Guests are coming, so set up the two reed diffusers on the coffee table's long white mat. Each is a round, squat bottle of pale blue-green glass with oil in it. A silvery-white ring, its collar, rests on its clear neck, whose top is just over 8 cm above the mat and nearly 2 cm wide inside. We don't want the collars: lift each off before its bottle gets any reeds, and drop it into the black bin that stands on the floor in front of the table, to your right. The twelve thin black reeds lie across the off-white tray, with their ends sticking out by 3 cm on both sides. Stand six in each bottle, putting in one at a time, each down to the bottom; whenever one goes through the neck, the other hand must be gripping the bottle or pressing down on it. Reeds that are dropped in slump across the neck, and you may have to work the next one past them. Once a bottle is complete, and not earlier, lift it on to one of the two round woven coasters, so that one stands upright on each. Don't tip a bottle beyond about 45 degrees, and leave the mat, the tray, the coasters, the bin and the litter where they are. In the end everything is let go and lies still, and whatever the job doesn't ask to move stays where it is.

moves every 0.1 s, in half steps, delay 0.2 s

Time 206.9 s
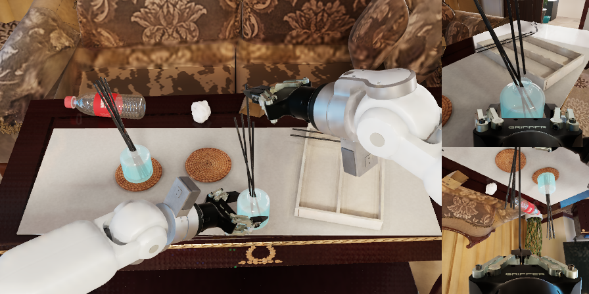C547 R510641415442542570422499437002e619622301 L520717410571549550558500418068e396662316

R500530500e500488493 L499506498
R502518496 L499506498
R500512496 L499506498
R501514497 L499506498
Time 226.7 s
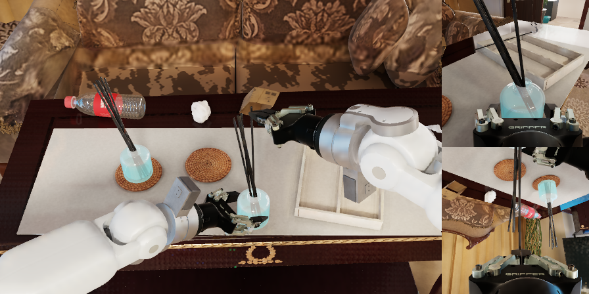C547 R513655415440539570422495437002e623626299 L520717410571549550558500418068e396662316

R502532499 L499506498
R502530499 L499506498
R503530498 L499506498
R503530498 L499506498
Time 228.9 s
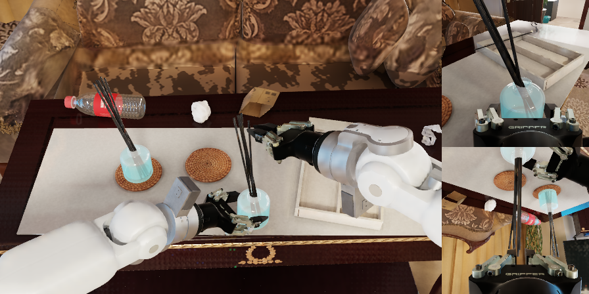C547 R513663415441540570422494437014e623629299 L520717410571549550558500418068e396662316

L499506498
L499506498
R518484484498500501500 L499506498
R539470467498502504500 L499506498
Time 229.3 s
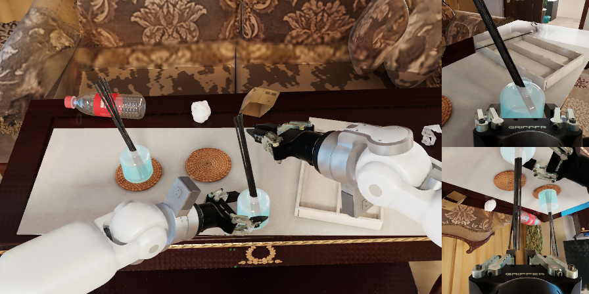C547 R513663415441540570422494437016e624629298 L520717410571549550558500418068e396662316

R555470483494512513500 L499506498
R557484501490520522500 L499506498
R558506514487524524500 L499506498
R558524518482526525500 L499506498
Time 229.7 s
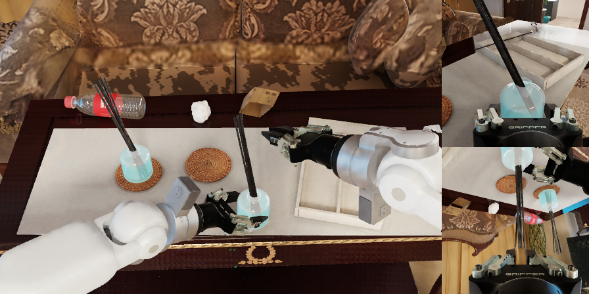C547 R521661411442539572419486443016e628630292 L520717410571549550558500418068e396662316

R556528520482524525500 L499506498
R557526521485524525500e514532484 L499506498
R561526524485526525500e512532486 L499506498
R560528522483526527500 L499506498
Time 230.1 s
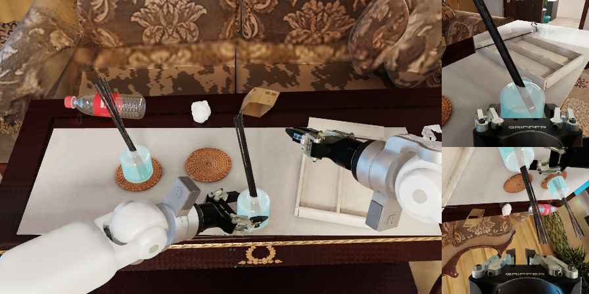C547 R533664415448537577415465460016e631634288 L520717410571549550558500418068e396662316

R561526524483526527500 L499506498
R562528525483526527500 L499506498
R562530525482526525500 L499506498
R562532525484526524500 L499506498
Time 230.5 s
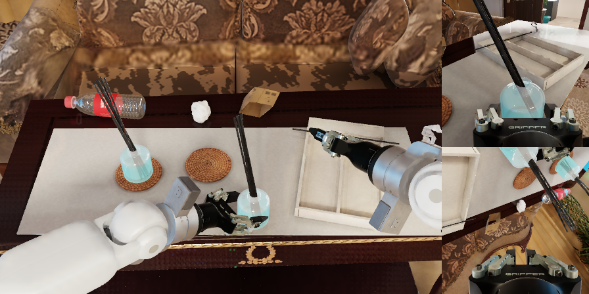C547 R545670420456537582419444482016e633639286 L520717410571549550558500418068e396662316

R563532527485526525500 L499506498
R565536526483526527500 L499506498
R565536526484526524500 L499506498
R563536527484524524500e501524502 L499506498
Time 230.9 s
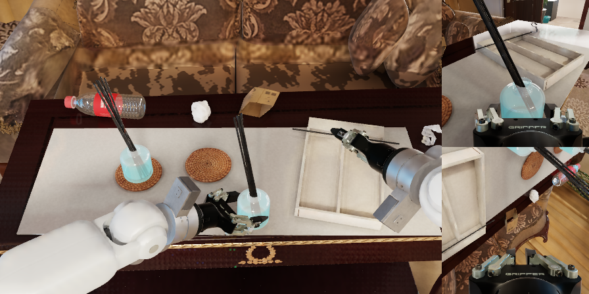C547 R556676425464540584430429503016e634642286 L520717410571549550558500418068e396662316

R561538526484524524500e500526504 L499506498
R563538527485526525500 L499506498
R559538527487524524500 L499506498
R559540527486522523500 L499506498
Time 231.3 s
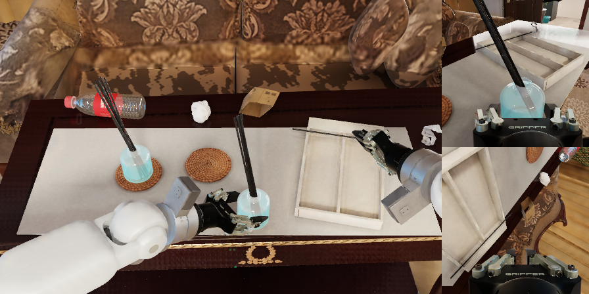C547 R569684430471544585446419524016e634646286 L520717410571549550558500418068e396662316

R559540527486522523500 L499506498
R562540528486524523500 L499506498
R559542527485524521500 L499506498
R559542527485522521500 L499506498
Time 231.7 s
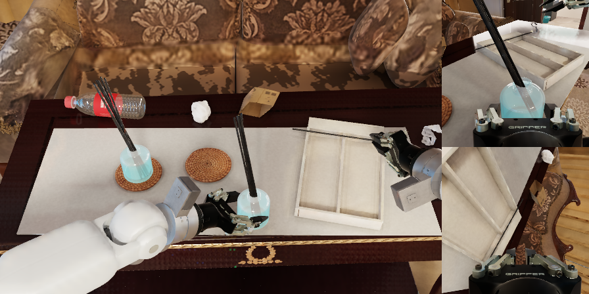C547 R580692436477548584466415540016e633648288 L520717410571549550558500418068e396662316

R557540528486522523500 L499506498
R562542528486524523500 L499506498
R539526518493514511500 L499506498
R535522516494512509500e493518511 L499506498
